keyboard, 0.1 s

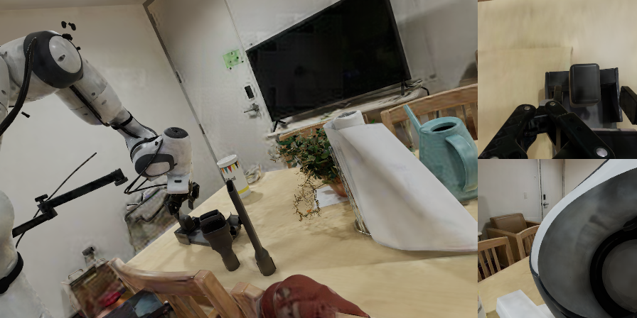R -360 332 1032, -41 82 41, 72 1 69, 62. Camera 433, -9 22 97, 92 39 0

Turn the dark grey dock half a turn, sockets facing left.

> a3 f6 w2
